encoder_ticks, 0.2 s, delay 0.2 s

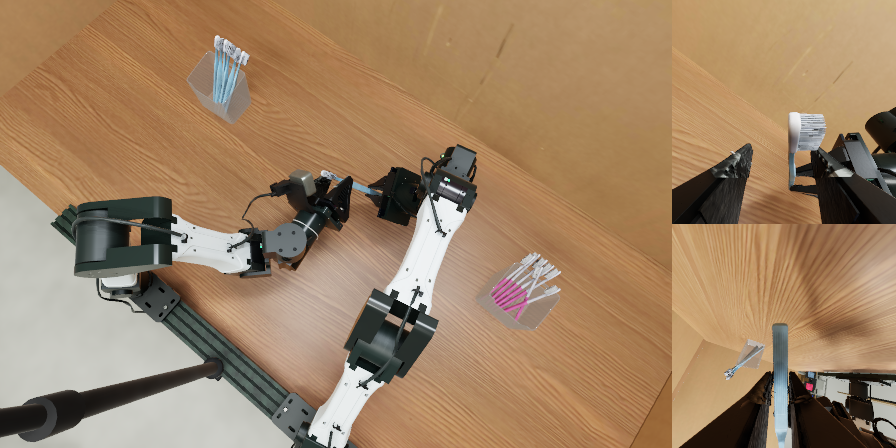R joints 12 137 121 -70 -46 76, 444 -36 132, -9 71 -70, -90 -36 -25, 11. L joints -45 110 45 61 -52 -41, 405 24 181, 99 11 -5, 12 -79 60, 54. Camera 170 -147 946, 21 15 -97, 62 -79 1
2188,3603,3425,1250,1528,2913,11,1532,3301,2558,2737,1456,1584,54

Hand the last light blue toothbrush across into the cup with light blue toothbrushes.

2190,3598,3412,1254,1513,2901,0,1529,3300,2568,2736,1464,1594,54
